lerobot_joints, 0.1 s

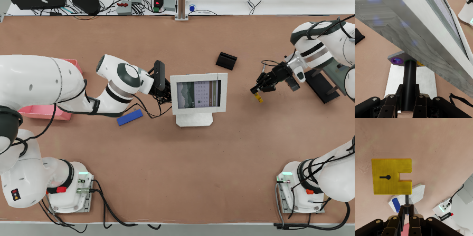R joints 40 17 -39 -134 60 102 60, 391 -336 131, -34 73 -60, -89 -5 45, 12. L joints -67 5 16 -137 -92 151 117, 336 41 181, -1 -73 -68, -100 -5 6, 22. Camera -96 30 1036, 36 0 -93, 0 -100 0
{"right_j1.pos": 39.9, "right_j2.pos": 16.6, "right_j3.pos": -39.5, "right_j4.pos": -134.4, "right_j5.pos": 59.7, "right_j6.pos": 101.6, "right_j7.pos": 60.0, "right_grip.pos": 13, "left_j1.pos": -67.3, "left_j2.pos": 5.4, "left_j3.pos": 16.0, "left_j4.pos": -136.7, "left_j5.pos": -91.9, "left_j6.pos": 151.4, "left_j7.pos": 116.5, "left_grip.pos": 25}

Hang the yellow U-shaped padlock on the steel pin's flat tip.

{"right_j1.pos": 38.2, "right_j2.pos": 19.4, "right_j3.pos": -38.2, "right_j4.pos": -133.8, "right_j5.pos": 67.4, "right_j6.pos": 96.5, "right_j7.pos": 69.5, "right_grip.pos": 0, "left_j1.pos": -67.4, "left_j2.pos": 5.4, "left_j3.pos": 15.9, "left_j4.pos": -136.6, "left_j5.pos": -91.8, "left_j6.pos": 151.4, "left_j7.pos": 116.2, "left_grip.pos": 0}
